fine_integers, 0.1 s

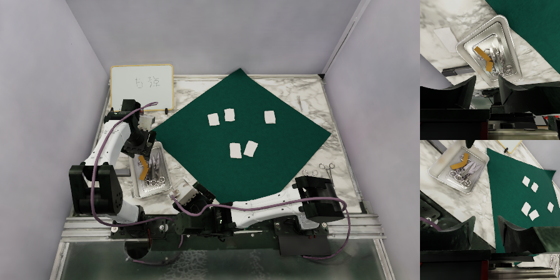R 97 96 122, 78 43 -46, 59 -74 32, 59. L 258 307 106, 16 -2 -99, -22 -98 -2, 60. Camera -154 41 950, 49 -1 -87, -2 -100 0
9672,9560,12151,-23799,-11079,-15969,5912,25840,30732,10622,31123,-3481,2481,5970

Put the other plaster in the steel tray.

9731,9429,12166,-23800,-11075,-15979,6025,24935,31473,12003,30774,-3242,3788,6023
